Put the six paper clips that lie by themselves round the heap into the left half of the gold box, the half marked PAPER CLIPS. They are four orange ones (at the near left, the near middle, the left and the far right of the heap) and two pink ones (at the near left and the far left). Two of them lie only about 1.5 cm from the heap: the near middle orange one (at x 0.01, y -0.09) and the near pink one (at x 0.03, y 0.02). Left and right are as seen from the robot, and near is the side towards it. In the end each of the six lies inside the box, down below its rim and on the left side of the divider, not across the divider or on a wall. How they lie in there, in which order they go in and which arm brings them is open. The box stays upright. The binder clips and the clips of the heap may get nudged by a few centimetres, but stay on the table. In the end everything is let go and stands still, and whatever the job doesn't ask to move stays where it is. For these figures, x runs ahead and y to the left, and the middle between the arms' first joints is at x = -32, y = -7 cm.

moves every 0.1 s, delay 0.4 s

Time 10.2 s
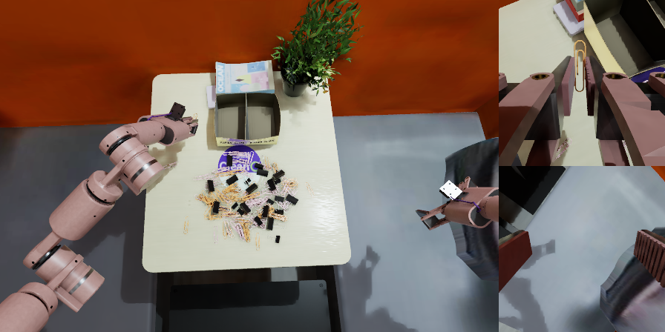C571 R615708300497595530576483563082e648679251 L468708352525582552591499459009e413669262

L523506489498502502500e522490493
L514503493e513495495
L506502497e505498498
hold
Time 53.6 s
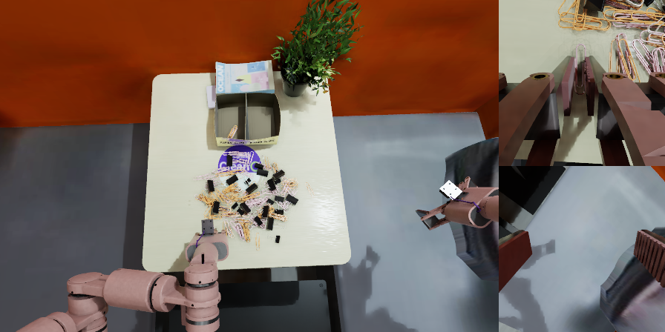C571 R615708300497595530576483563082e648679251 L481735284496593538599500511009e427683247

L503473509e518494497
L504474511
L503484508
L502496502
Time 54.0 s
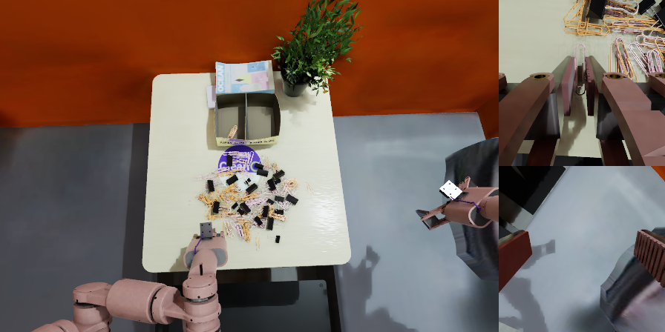C571 R615708300497595530576483563082e648679251 L481730284496591541599500510009e429686243

hold
hold
L500499503e501499501
L502497510e502497502
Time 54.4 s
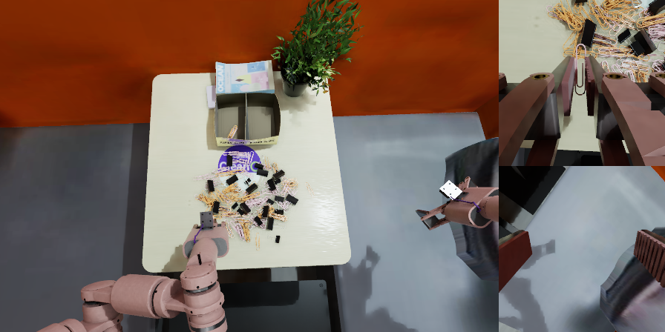C571 R615708300497595530576483563082e648679251 L482722288497591541599499510009e434683244

L505495520501502500500e503494504
L506492529502503499500e503493506
L506490536502503499500e504491507
L506488543502504499500e506488508
L505487548503504499500e506487509
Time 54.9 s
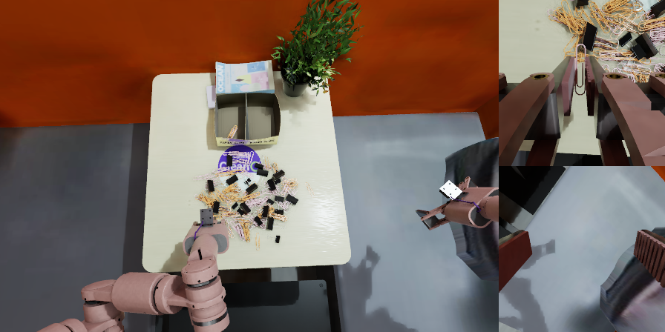C571 R615708300497595530576483563082e648679251 L482722289496591541599500510009e434682244

L504487549503505499500e506485509
L502486550502507499500e507485508
L501487549503508499500e508484507
L501489546503508499500e508484506
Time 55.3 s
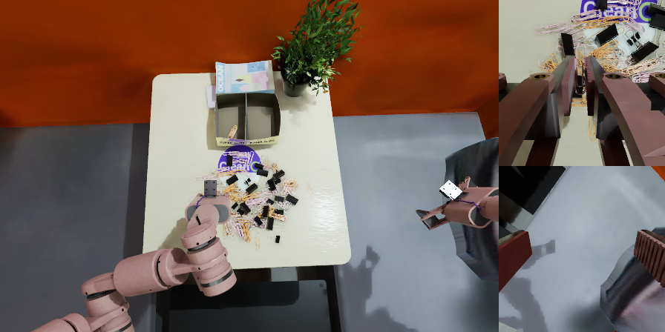C571 R615708300497595530576483563082e648679251 L484717308500590544600498503009e436677248

L500492542502509499500e509483505
L502494536502510499500e509484504
L504497531502510500500e509484503
L506499526502510500500e509485502
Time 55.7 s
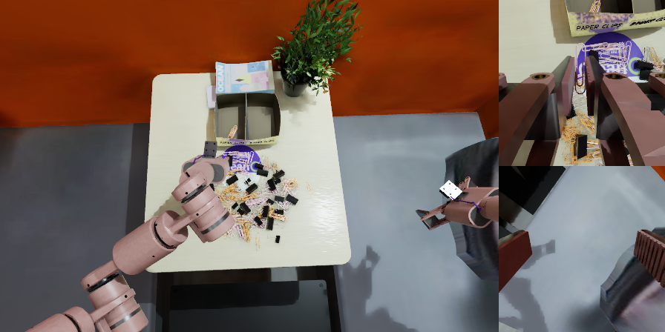C571 R615708300497595530576483563082e648679251 L485712327506588548600498492009e439671251

L508501519502510499500e508487501
L509502514502510499500e507489500
L510503510502509500500e506490500
L510502507502507500500e505491500
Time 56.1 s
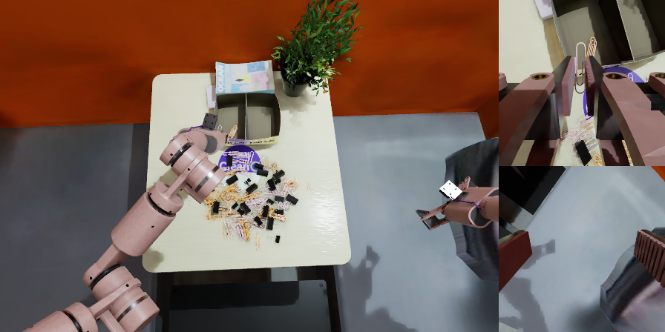C571 R615708300497595530576483563082e648679251 L485710344514586549597498476009e443664253

L507502504501505499500e504494500
L505501502500503499500e502496500
L502500500e501498500
hold
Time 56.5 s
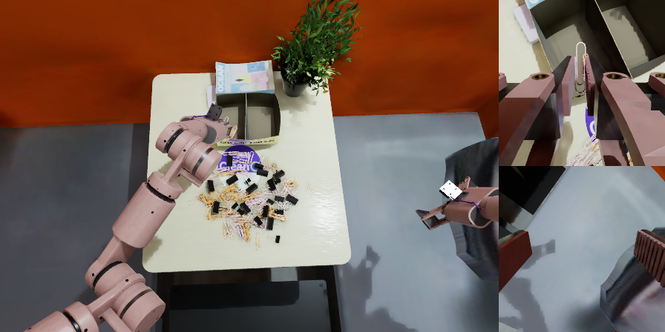C571 R615708300497595530576483563082e648679251 L489711352522584550592500460009e446659253

hold
hold
hold
L502505503
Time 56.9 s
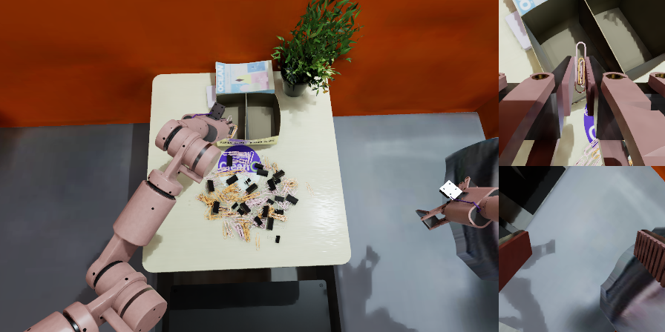C571 R615708300497595530576483563082e648679251 L491711352525584549590499456009e447657253

L504510505
L503511506
L501507504e491502507
L500507503501501500500e490505507
L501512504
L502514504
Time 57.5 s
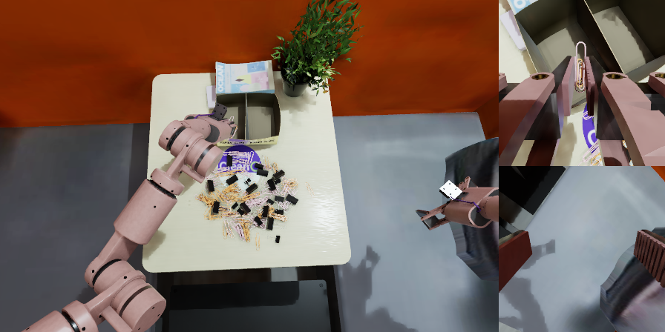C571 R615708300497595530576483563082e648679251 L492714353525584549590499456009e446657254

L501507503
L500507502
L501511502e493500506
L501513502e492499507
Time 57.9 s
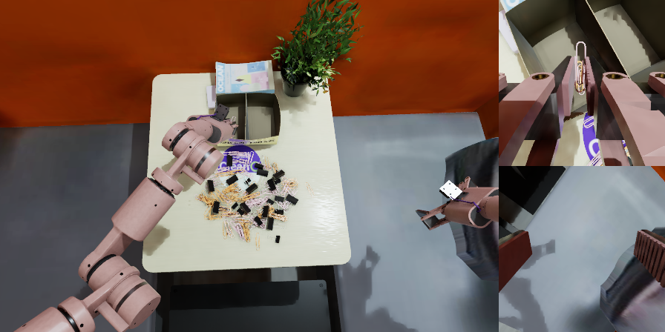C571 R615708300497595530576483563082e648679251 L493717355526583550589499455009e443657256

L499508502
L500508501
L501512501
L500510500
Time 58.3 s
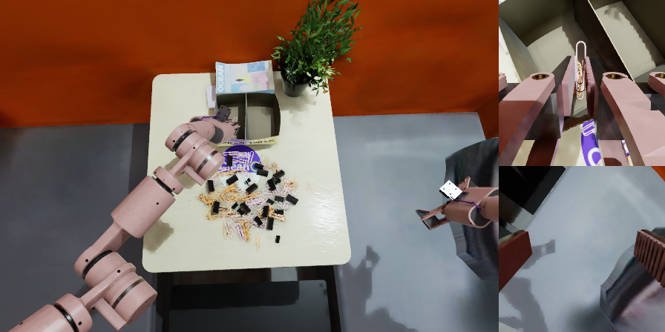C571 R615708300497595530576483563082e648679251 L494722357526583550589499455009e442656258

L499506500
L500505501
L500503500500500500506e495499504
L499500500500500500506e495501503
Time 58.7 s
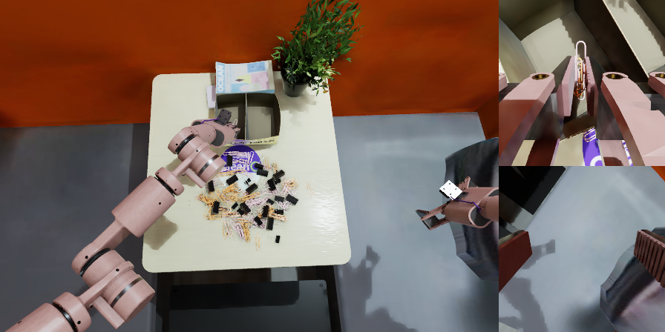C571 R615708300497595530576483563082e648679251 L494726357526583550589499455009e441656258

hold
hold
hold
hold
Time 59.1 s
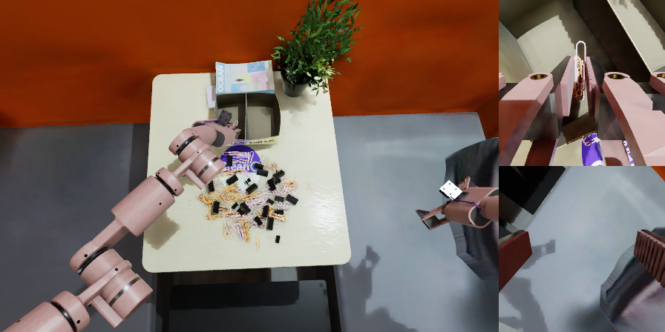C571 R615708300497595530576483563082e648679251 L494727357526583550589499455012e440656259

L500490499
L499480498
L498475496
L498473495
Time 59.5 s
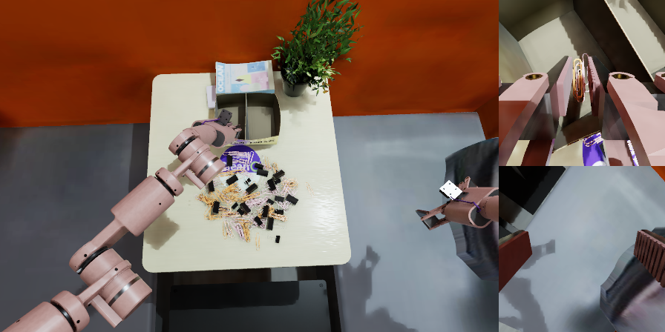C571 R615708300497595530576483563082e648679251 L494727358526582550589499455014e440656259

L495477492500500500507e492509500
L493480489500500500507e490513500
L483477486500500500505
L476471484
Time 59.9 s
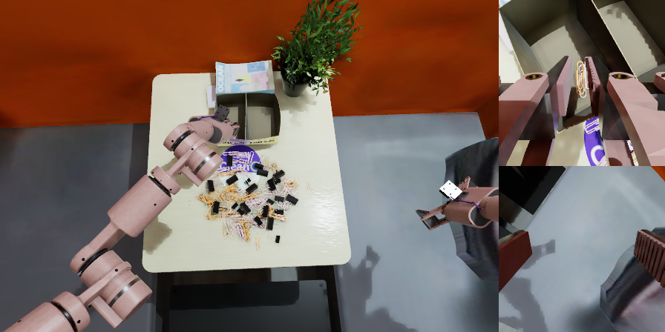C571 R615708300497595530576483563082e648679251 L493719356525583550589499455014e439658258

L473474483
L472477482
L472479482
L472478483e484509502
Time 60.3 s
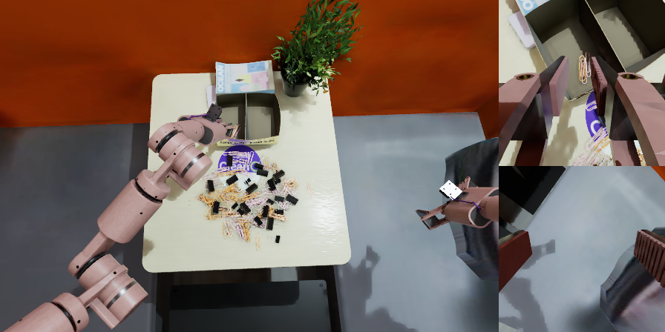C571 R615708300497595530576483563082e648679251 L488708350526583549589499455020e436663257

L472478483e484506504
L471478483
L475481485
L479484487
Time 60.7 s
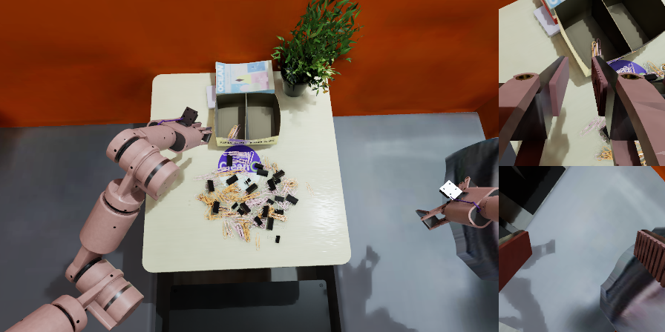C571 R615708300497595530576483563082e648679251 L475697342526583549589499455020e432669256

L489491494
L498498500
hold
hold
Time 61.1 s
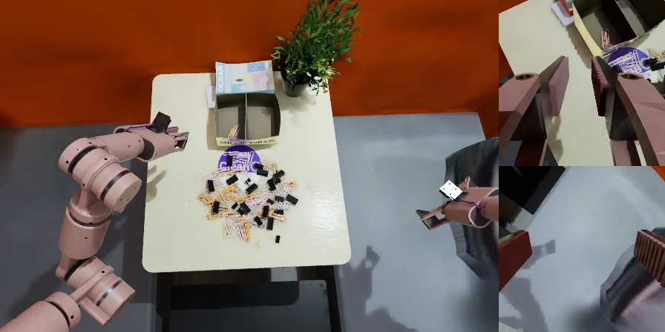C571 R615708300497595530576483563082e648679251 L464689334525583550589499455020e427670257

R497500501500501501500e498500501
R489502505498502504500e493501504
R477504509496503507500e487501508
R467506512495505510500e481501511
R458508515493506511500e475500514
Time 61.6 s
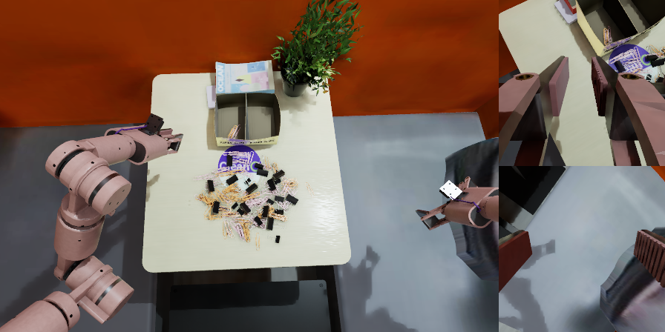C571 R615708300497595530576483563082e647679252 L462688333525583550589499455020e427670257

R450509515491506511500e470497517
R445510514490505509500e466495518
R442512512489505507500e463492519
R441514508489505504500e461489518
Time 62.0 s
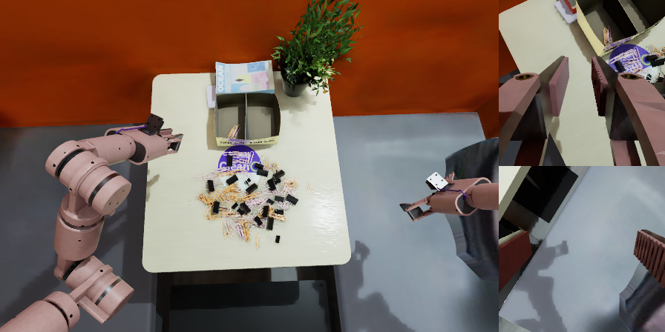C571 R606710303489596525580494559082e643680254 L462688333525583550589499455020e427670257

R443515504490504500500e461486517
R447515502491504497500e461483516
R455515500493503494500e462482514
R463514499496502492500e465481511
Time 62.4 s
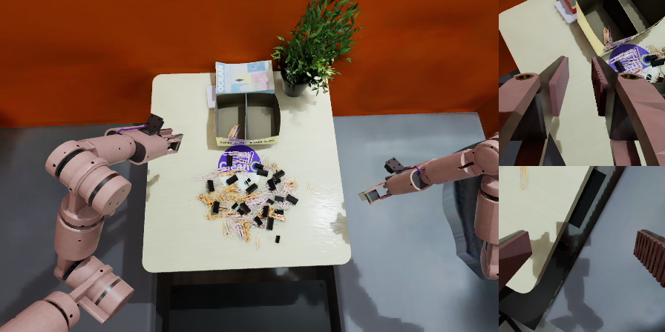C571 R580716309477597510586515549082e626677262 L462688333525583550589499455020e427670257

R471512499498502491500e469481509
R480510500499501490500e473482507
R487508501501501491500e478485504
R491504502502501494500e485490502
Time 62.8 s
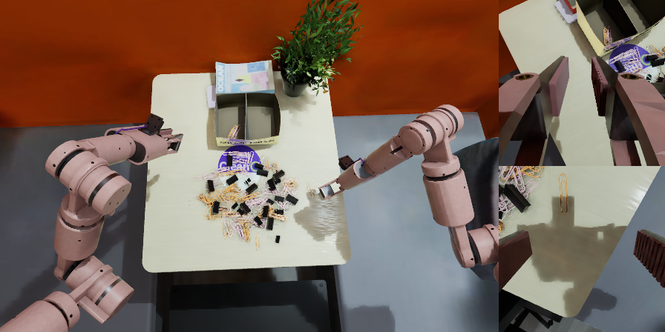C571 R558723309484599499590515541082e610670267 L462688333525583550589499455020e427670257

R496502501501500496500e491494501
Re496497501
hold
hold
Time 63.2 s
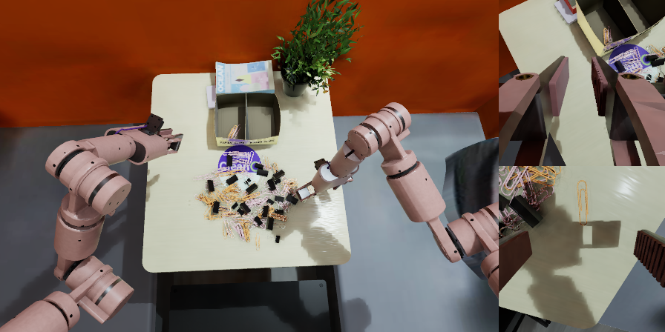C571 R550727309497600499592503539082e599664270 L462688333525583550589499455020e427670257

hold
hold
R499502504500500500460
R498503508500499500460
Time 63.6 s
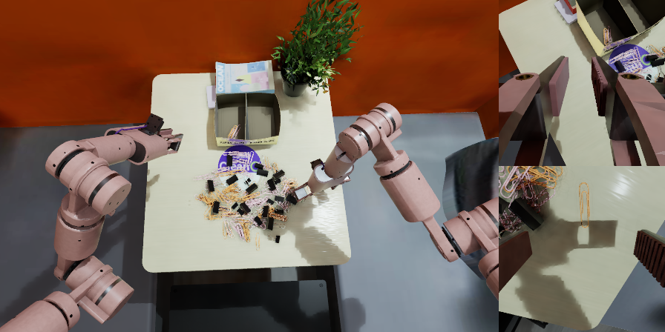C571 R550728309500600500592500539082e597662270 L462688333525583550589499455021e427670257

R497502508500498500460
R498502507500499500471
R498504506500499500486
R498505506500498500495
R498504506500498500500
